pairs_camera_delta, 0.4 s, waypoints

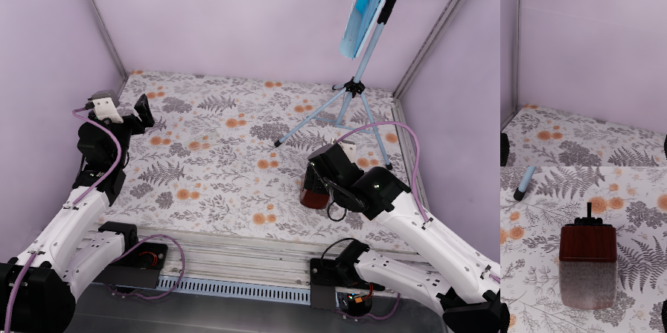R 206 23 736, 9 -17 98, 99 15 -6, 87. L -324 -170 739, -3 -86 50, 99 -11 -13, 93. Camera 840, 2 -53 -85

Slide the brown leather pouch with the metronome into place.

R: position x=+3 y=-1 z=-7 rotation rx=-0.4 ry=+1.5 rz=+0.8 grip=-1
